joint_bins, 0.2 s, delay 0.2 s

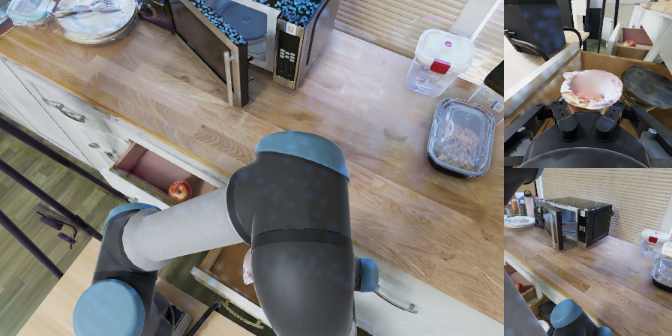R joints -242 -45 118 -108 -84 -176, 268 -167 -126, -29 77 -57, 94 35 0, 77. Camera 81 -239 879, 39 23 -89, 51 -86 0

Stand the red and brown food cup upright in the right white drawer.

128 128 128 128 128 128 231
